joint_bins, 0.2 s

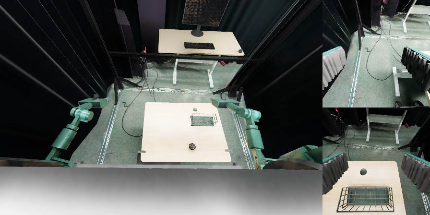R joints -103 79 116 -99 25 45 -12, 556 -465 312, 74 0 -67, 0 -100 0, 80. L joints 80 88 -93 -79 10 42 -18, 545 464 296, 73 -1 -68, 1 -100 2, 80. Torso joints 122. Base. Camera 60 1 1051, 48 -2 -88, 1 -100 2

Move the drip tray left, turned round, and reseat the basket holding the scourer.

129 128 128 129 128 128 128 255 128 128 128 128 128 128 128 255 128 128 128 128
